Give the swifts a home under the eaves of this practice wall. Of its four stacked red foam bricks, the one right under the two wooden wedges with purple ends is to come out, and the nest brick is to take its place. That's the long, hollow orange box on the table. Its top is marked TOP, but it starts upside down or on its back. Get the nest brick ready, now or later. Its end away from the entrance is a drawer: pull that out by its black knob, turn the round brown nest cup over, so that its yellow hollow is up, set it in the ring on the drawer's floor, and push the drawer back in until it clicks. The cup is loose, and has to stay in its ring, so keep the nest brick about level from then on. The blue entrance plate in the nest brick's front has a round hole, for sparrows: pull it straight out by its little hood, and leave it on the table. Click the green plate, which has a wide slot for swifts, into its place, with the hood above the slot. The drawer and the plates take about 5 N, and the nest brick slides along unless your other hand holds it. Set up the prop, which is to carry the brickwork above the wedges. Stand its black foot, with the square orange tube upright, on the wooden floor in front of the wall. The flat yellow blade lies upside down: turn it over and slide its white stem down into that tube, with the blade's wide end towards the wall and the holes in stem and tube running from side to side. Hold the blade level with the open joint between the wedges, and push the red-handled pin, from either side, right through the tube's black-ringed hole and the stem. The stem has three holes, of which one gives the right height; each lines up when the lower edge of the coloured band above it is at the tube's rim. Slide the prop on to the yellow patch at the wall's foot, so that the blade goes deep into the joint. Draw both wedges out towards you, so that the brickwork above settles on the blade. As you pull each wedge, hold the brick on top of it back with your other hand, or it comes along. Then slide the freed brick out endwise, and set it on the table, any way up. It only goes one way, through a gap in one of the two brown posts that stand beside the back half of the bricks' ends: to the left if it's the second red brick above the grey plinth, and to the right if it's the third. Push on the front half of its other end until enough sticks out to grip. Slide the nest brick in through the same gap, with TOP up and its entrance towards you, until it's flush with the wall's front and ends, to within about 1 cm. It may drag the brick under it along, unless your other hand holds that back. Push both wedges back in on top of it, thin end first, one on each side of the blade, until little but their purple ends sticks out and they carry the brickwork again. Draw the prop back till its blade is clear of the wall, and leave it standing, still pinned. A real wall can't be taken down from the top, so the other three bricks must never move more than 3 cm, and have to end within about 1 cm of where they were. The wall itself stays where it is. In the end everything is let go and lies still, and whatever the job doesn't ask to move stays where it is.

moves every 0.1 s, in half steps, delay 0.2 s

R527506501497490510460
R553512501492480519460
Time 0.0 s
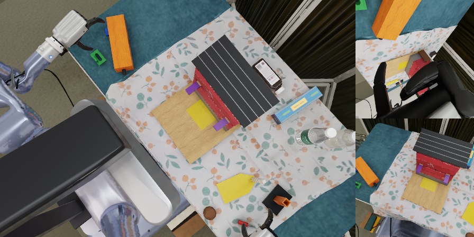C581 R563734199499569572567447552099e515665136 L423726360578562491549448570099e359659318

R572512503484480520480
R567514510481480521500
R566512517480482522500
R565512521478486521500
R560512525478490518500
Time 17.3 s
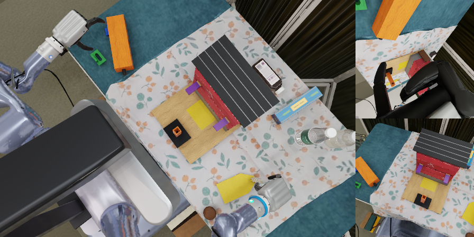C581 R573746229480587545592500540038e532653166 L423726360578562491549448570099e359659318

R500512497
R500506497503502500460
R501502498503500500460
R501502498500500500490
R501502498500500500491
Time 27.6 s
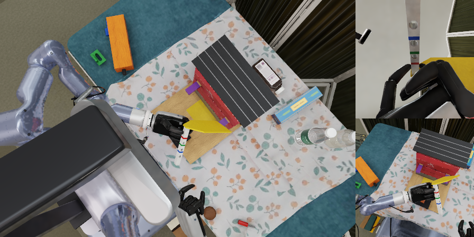C581 R513713224527556578436449558034e521672145 L501704268550415485587549510014e400688326

R532538472487522500500 L491506505521494496491
R536544468486526502500 L488508506527492496491
R530538473489522501500 L491506505520494498491
R530538473489520501500 L491506505521494496491
R538544469486524502500 L489506504527492496491
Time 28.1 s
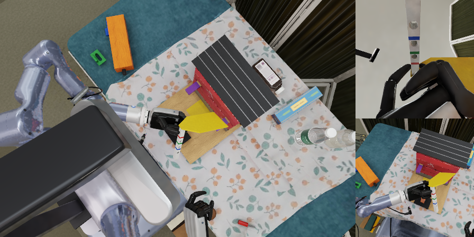C581 R522723217542564564451457576034e516674139 L499706269548418469587542524014e397688326

R531538474487522500500 L492506507521494496491
R530538473489522501500 L492504507521494496491
R535544469486526502500 L491506505529492495491
R531538474489522501500 L492504507520492498491
R530538475490520503500 L492504507520494498491
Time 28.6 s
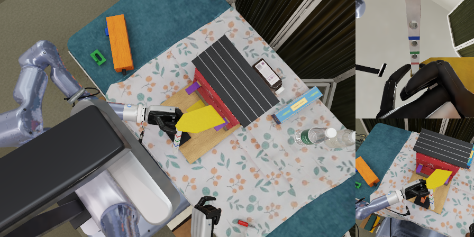C581 R531733209554571546468467589034e512676136 L496708270547426452587531538014e394689325

R537544470487524500500 L492506507527494496491
R531538474487522500500 L494504508521494496491
R531536474489522501500 L495502506521492496491
R537542470488526503500 L495504506527492496491
R531538474489522501500 L498502506520494498491
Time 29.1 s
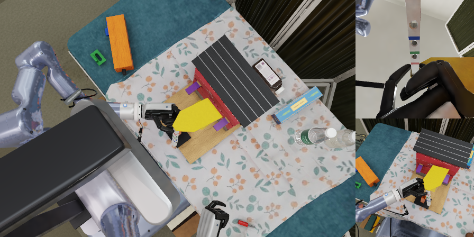C581 R540744201561575525489477597034e508679133 L494710272549438439585517550014e392689325

R530536475489520501500 L499502507520494498491
R537542470487524500500 L501504511525492497491
R530538475490522503500 L501504511520492498491
R529538477490522503500 L502508507517494498491
R534538473489522501500 L502514507517496498491
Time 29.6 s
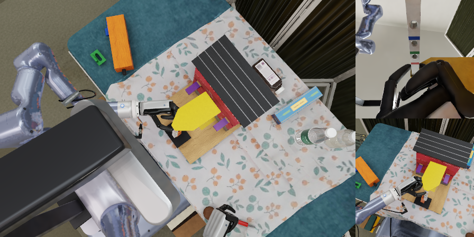C581 R547753195563577506506487599034e505682133 L494712274551450430582506557014e391690324

R530536475490520503500 L502514507514496498491
R517520485494512501500 L500506503508498499491
R513516490496510499500
R514518488494512501500
R514520488494512501500
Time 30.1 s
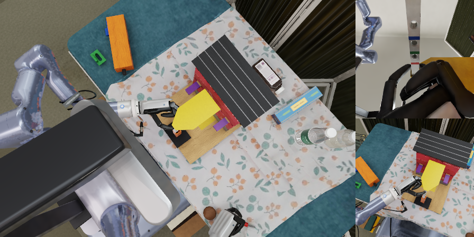C581 R554760190563577490522495597034e503686134 L495714275553456427581500559014e391691323

R512516492497508500500
R511512493497506500500
R509510492497506500500
R507510495497506500500
R508510496497506500500
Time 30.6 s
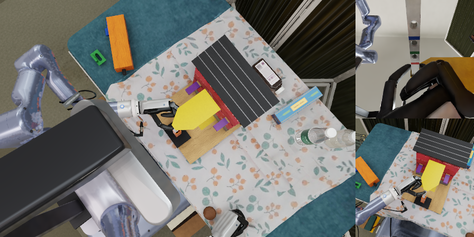C581 R557763187562577483528498596034e503688134 L495714275553456427581500559014e391691323

R509510495499506502500
R505506497
hold
hold
hold
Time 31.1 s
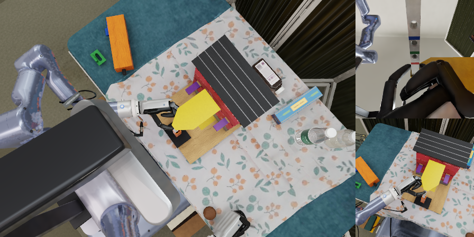C581 R558765186561577480531500595034e502690135 L495714275553456427581500559014e391691323

R502520501 L502510501498500499491
R502536501 L502518501497498500491
R500528503 L500516500
R499522504 L500512500
R500522503 L502514501
R500522503 L500514500
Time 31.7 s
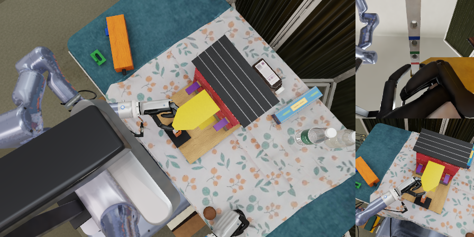C581 R559771186561577480532500595034e501694137 L495717275553456428580500559014e391693322

R500516503 L502510501
R498514503 L506508502
R498512503 L506506502
R498506503500498500463 L503508500
R500500503500498500463 L501514498
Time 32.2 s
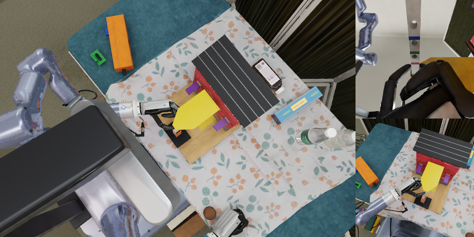C581 R559776185561577479532500595034e500697140 L495719275554456428580500560014e392694322

R500498503500498500490 L500512497
R499498502500500500490 L500506497
R499500502500500500490 L500504497
hold
hold
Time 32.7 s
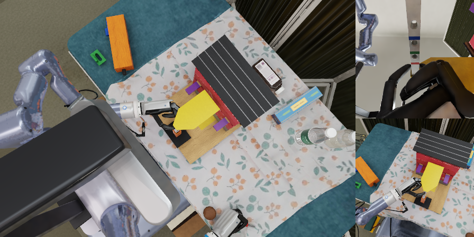C581 R559776186561577480532500595015e500696139 L495721275553456428580500560014e392696321

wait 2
R499472502 L500524500
R499444502498498499490 L500546500
R495446506495492493490 L500556500
R490462512492488488490 L501552498
R479478527490480484490 L501552498
R475486531487476482490 L500552500
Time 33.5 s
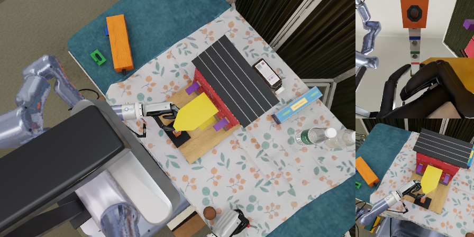C581 R558766188566573480526502596015e502691137 L495731275553455428580501559014e394700318

R475492534483474479490 L502554501
R474492538485474478490 L502554501
R474494538485474478490 L502534501
R474494538486474479490 L502516501
R474492538486474479490 L502508501
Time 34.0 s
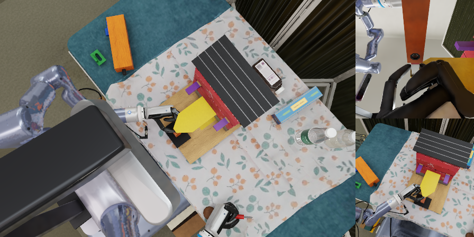C581 R551764196582556488506513599015e503692138 L495744275554456428581501559014e397706312

R473492537485472478490 L500508503
R473494537483472479490 L500508503
R474496536483474479490 L503510502
R476494537485474480490 L503506502
R474494538485474480490 L500504503
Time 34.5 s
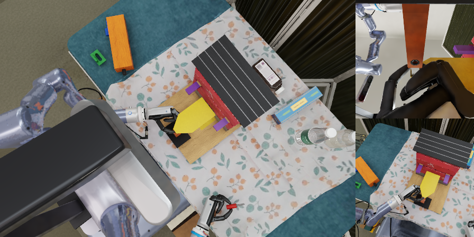C581 R544762207593536503485530594015e506692141 L495746275553455428581500559014e398707311

R476492537485474478490 L500504503
R473494537485472478490 L500504503
R474494536483472479490 L500504503
R474494536483474479490 L500504503
R474494536483474479490 L500504503
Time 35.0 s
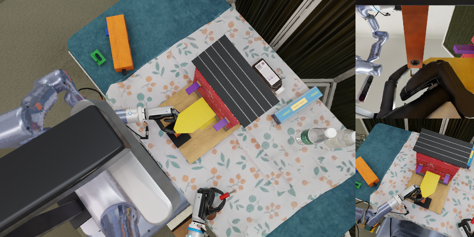C581 R538760215596520520472546585015e511690143 L495746275553455428580500559014e398708310

R473494537483474479490 L500504503
R476492537483474479490 L500504503
R476494537483474479490
R477494535483472479490
R476492537483472479490
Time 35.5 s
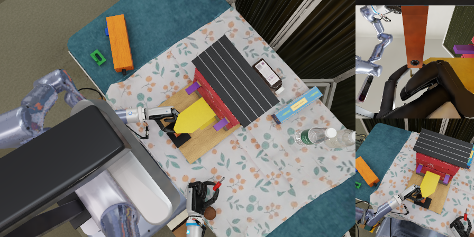C581 R531759225590505543465565567015e517684146 L496746275553455428581500559014e398708310

R476490537485474478490
R476492537485474478490
R478494537483474479490
R480492535483476479490
R478492537483476479490
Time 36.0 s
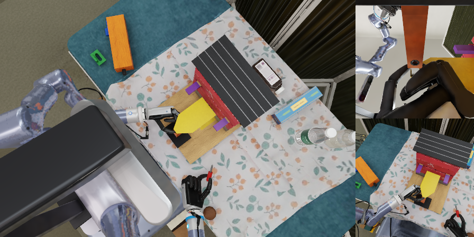C581 R525757234579497562465579549015e523677150 L496746275553455428581500559014e398708310

R478492537483474479490
R478492537485474478490
R478492537485474478490
R477492538483476479490
R477490538483476479490
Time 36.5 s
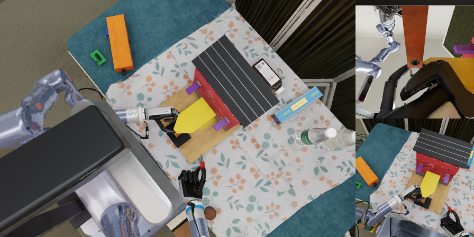C581 R518755243561492579473592530015e526671153 L496746275553455428581500559014e398708310

R477492535484476482490
R478494534482476481490
R488496521490488490490 Le510498503
R491494518493488489490 Le510498503
R487498520488484486490
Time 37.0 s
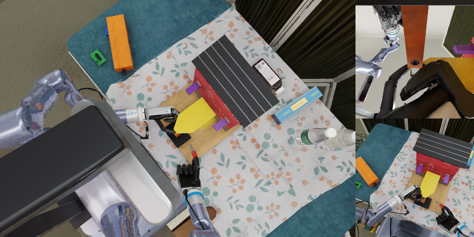C581 R512753252542494590485598513015e526672152 L496746275553455428581500559014e398707310

R484492526493482484490
R490494515497488490490
R493498509495492493490
R493496512495492493490
R490494515496490492490
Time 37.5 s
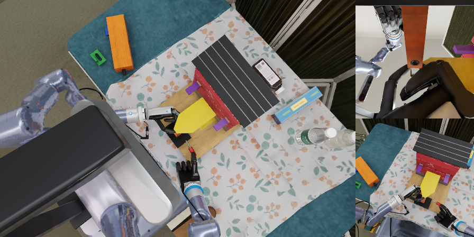C581 R510753255532498595493600505015e526675154 L496746275553455428581500559014e399707311

R490496515496490492490
R490496515495490491490
R492494514496492492490
R494494508498494496490
R498498503
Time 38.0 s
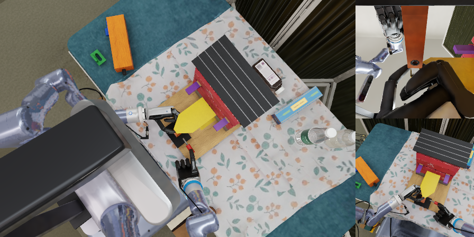C581 R508752258525500597499600500015e528674159 L496746275553455428581500559014e399707311

hold
hold
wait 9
R497500510 L499492502
R492500519 L499484502
R492498517 L499482502
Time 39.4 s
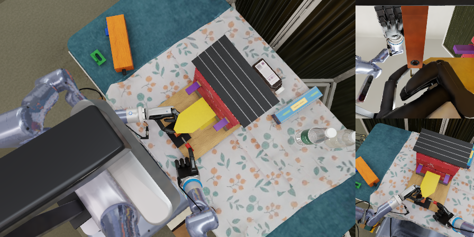C581 R507752259524501597500600499015e529674161 L496746275553456428581500559014e399707311

R495498509 L500486500
R498500506 L503490500
R495498509 L503490500
R493498512 L500490500
R493498512 L500490500
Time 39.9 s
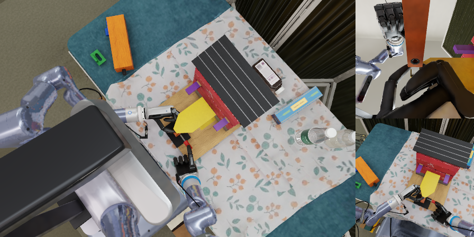C581 R506752261524501597500600499015e529676163 L495745275554457428581501559014e399706312

R492498514 L501492498
R492498514 L500494500
R489496514
R490494510
R491492508 L501498496
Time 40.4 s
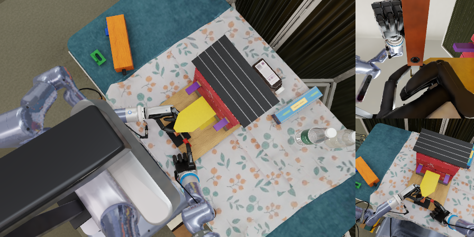C581 R505753263525502597500600498015e529678165 L495744276554456428580501560014e399706312

R491492508 L501498496
R491492508 L501498496
R491492508 L501498496
R491492508 L501498496
R491492508 L501498496
R491492508 L501498496
R491492508 L501498496
R491492508 L501498496
R491492508 L501498496
R491492508 L501498496
R491492508 L501500496
R497492498 L501500496
R504492488 L501498496
R503494490
R503496490
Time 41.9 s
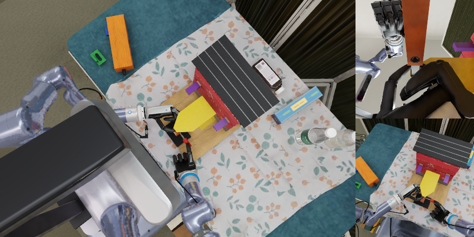C581 R505752263523500597500600500015e529677165 L495744275553456428580500560014e399706312

R500494490
R499496494
R497500500
R492500507
R491500511
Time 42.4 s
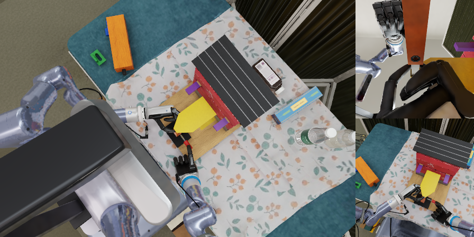C581 R506751261523500597500600500015e529675163 L496744275553455428580500559014e399706313

R491498511
R493496512
R490498512
R490498512
R490498510
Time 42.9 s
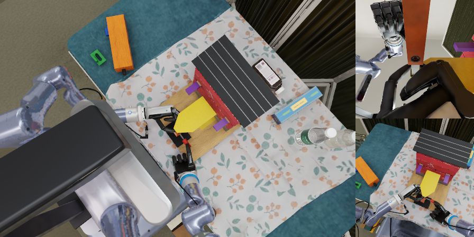C581 R505752263524501597500600499015e529676164 L496744276554456428580500560014e399706313

R489496507
R489494507 L498500496
R489494507 L498500496
R491494505 L498500496
R491496505 L498500496
R491496505 L498500496
R491496505
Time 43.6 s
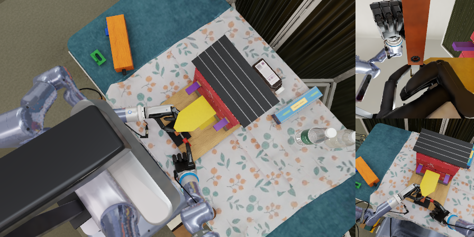C581 R504752264524501597500600499015e529677165 L495744276554456428580500560014e399706313

hold
hold
hold
R495500506
R491500511
R490498512
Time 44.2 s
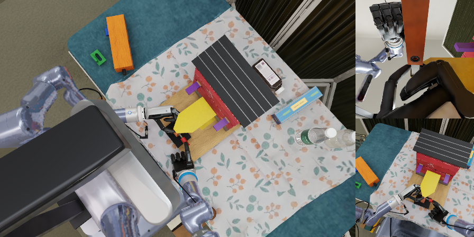C581 R503752265524500597500600500015e529678167 L495744275553456428581500559014e399706313

R493500512
R492500514
R490500512
R494500508
R498500503
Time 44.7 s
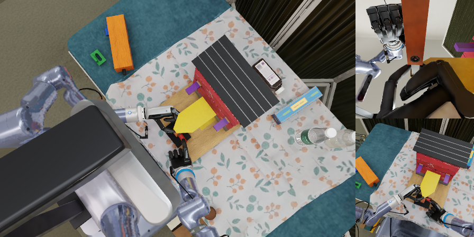C581 R501752268524500597500600500015e529680169 L495744275553456428581500559014e399706313

hold
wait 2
R498500503
R496500505
R498500503
hold
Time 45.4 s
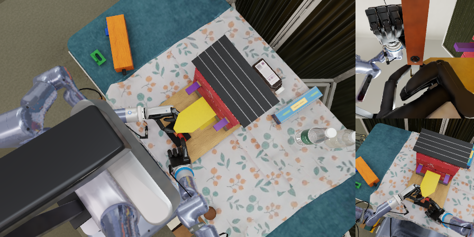C581 R500752269524500597500600500015e529681170 L495744275553456428580500559014e399706313

R499500502500500500522 L502500501498502499531
R499500502500500500522 L500500500498502499531
R500500500500500500514 L501500498502500501520
R503500500498500499505 L501500498500500500506
hold
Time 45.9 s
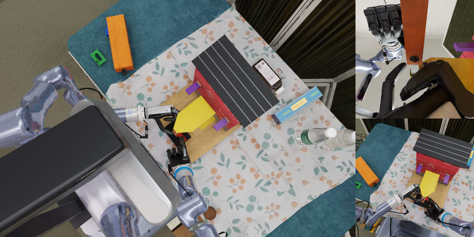C581 R500752269523500597500600500026e529681170 L495744275553456428581500559032e399706313

hold
hold
R505500471
R509500443
R508508445502506507500 L483500522
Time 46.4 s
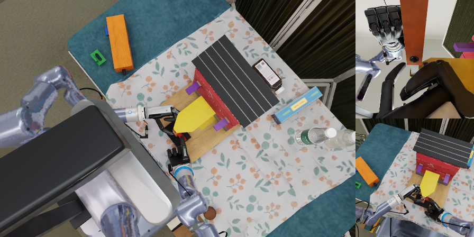C581 R500751267523500597500600500026e529680168 L495744275553455428581501559033e398705313

R502510463506510512500 L465500547
R492512481511514519515 L457504563506498502500
R486516492512516523515 L457504560506500502500
R483518499514518527509 L457506560512502504540
R482518503513520528500 L457510560519504508540
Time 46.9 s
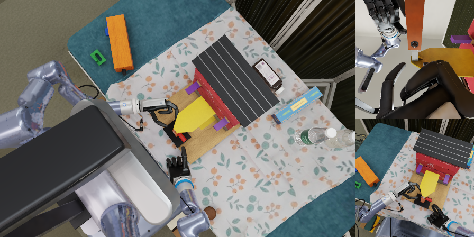C581 R499754259534497594486599508037e524682157 L487744287553456427581500559042e394699318

R482518506513522528500 L457510563524504512540
R483518509513520528500 L459512564530506514529
R484516507515520530500 L460510563534508515516
R487514507515520530500 L460512560536508516506
R489510504507512516500 L476508537521504509500
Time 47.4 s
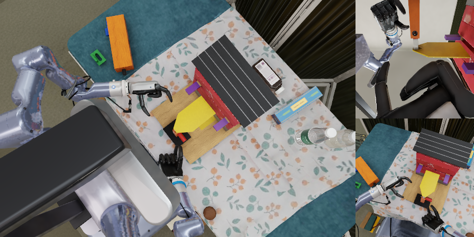C581 R496758261551496586465590525037e519690154 L477746302552482417584495554092e390688325

R491508505506512518500 L476508537519504508500
R491508508510516526500 L466510549528506512500
R492508504507510516500 L476508542521504509500
R492506507507510516500 L476508537520504511500
R493508509507514526500 L467512548530506514500
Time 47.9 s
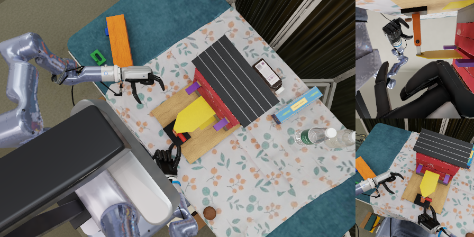C581 R494760262561500579453581536037e517694157 L470748312549502413587492549092e388677329

R488508511509516530500 L459510567534506515500
R488504511509516530500 L459510564533508516500
R490504510509514530500 L459512564535508517500
R491504511509514530500 L460512563536508516500
R494502508505508517500 L474508538521504509500
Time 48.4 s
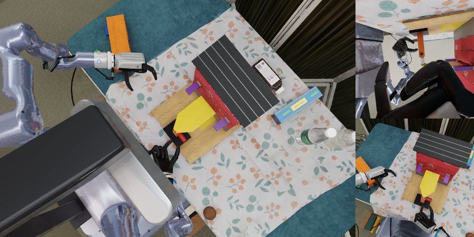C581 R493761264570512570441565548037e517697161 L462751325542531415591490541092e387669331

R492500507506508518500 L474506538521504509500
R495504506506512528500 L464510551528506512500
R492502507505506517500 L475506541520502511500
R492500507506508518500 L474508538520504511500
R492504507506512528500 L467510551528506512500
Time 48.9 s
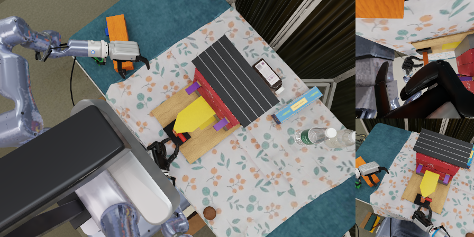C581 R491762266573523565434550556037e515701164 L455753336535552422593491535092e386663331

R493502505505508517500 L475506541521502509500
R496502505505508517500 L474506538521502509500
R496504505506512528500 L466510552528506512500
R495502503506508518500 L473506540518502509500
R493502505506508518500 L472506542520504511500
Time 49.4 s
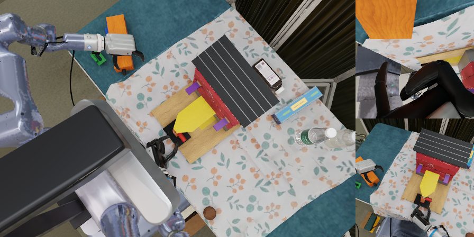C581 R491763268572536559431532565037e513704166 L448755347526571434596492528092e386660331

R493504505506512528500 L463510552528506512500
R493500505503508518500 L473506540521502509500
R495502503503508515500 L477504532517502508500
R498504503504510521500 L474506538521504509500
R495502503505510519500 L473506543521502509500
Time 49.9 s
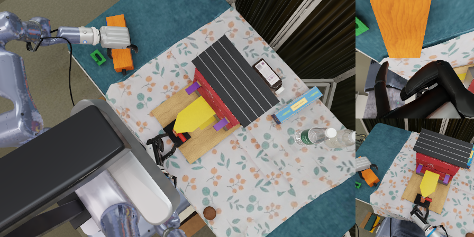C581 R490763269570546555432518572037e509707168 L442757355517583447597495523092e385658331

R498502503503506510500 L483504525511500506500
R496502502503504510500 L485500522509500505500
R499504502503504510500 L484502526512502504500
R497502500503504510500 L483502525512500504500
R497502500501504508500 L486502517509500505500
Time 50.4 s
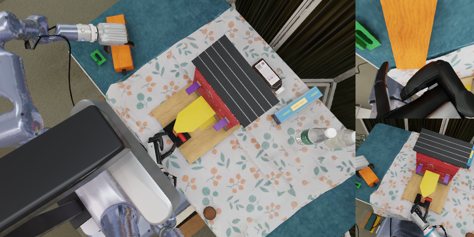C581 R489763270567553552435507576037e506709168 L438758363511590458598497520092e384658331

R497502500502502507500 L490502512506500505500
R497502500502502507500 L490500515507500503500
R497502500501502506500 L490500515507500503500
R496502502501502506500 L490502515507500503500
L492500514
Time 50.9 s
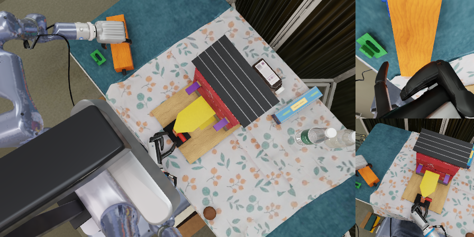C581 R489764270565556551437502578037e505710169 L435759366507593464598499519092e384657331

L495498509
L496500505
hold
hold
hold
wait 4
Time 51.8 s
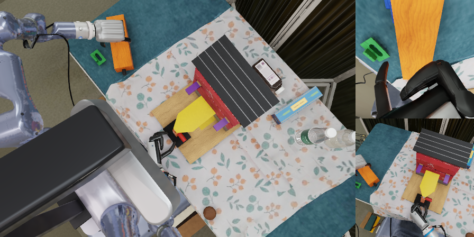C581 R489764270564557551437501578037e505711169 L434759367506594467598500519092e384658331

R516498512502502501500 L502514501
R528496520 L503526502
R532492523 L506530499
R517494514 L503516500
R514498511 L503514500
R514500511 L503516502
R517500511 L503518500
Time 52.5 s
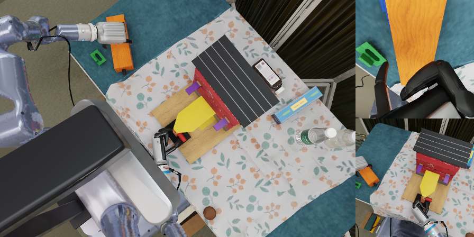C581 R493763274564558551438499579037e507710172 L435764368506594467598500519092e384663331

R514500508 L503514500
R508498506 L501514498
R503498502 L501514498
L501514498
L501512498
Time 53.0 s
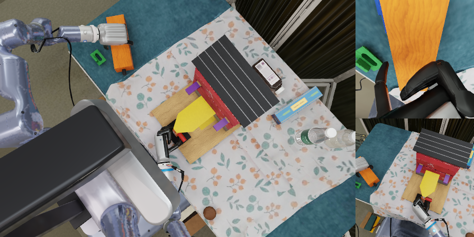C581 R496763275564557551438499579037e508710173 L435768368506594467598500519092e385667331

R502498501498500499460 L500506497500502500460
R502498501498500499460 L500502497500502500460
R502500501500500500481 L500502497500500500460
R502500501500500500481 L501502498500500500460
R500498500500500500481 L501500498498500499460
